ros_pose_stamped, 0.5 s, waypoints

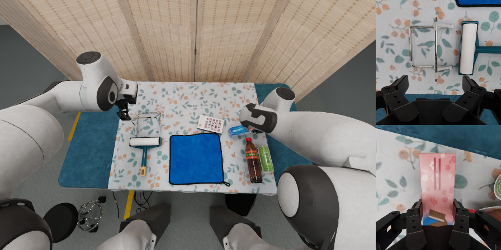R 557 -346 67, 0 0 -100, -96 -27 0, 43. L 567 305 216, 0 0 -100, -100 -5 0, 85. Camera 221 -1 863, 39 3 -92, 3 -100 -2
right_pose: {position: {x: 0.5570, y: -0.3464, z: 0.0670}, orientation: {x: -0.795, y: 0.606, z: -0.002, w: 0.001}}
right_gripper: {position: 0.0435}
left_pose: {position: {x: 0.5667, y: 0.3054, z: 0.2160}, orientation: {x: -0.726, y: 0.687, z: 0.000, w: 0.000}}
left_gripper: {position: 0.0846}

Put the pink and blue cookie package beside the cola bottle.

right_pose: {position: {x: 0.5557, y: -0.3470, z: 0.1474}, orientation: {x: -0.795, y: 0.607, z: -0.001, w: -0.001}}
left_pose: {position: {x: 0.5668, y: 0.3053, z: 0.2158}, orientation: {x: -0.726, y: 0.687, z: 0.000, w: 0.000}}
left_gripper: {position: 0.0850}
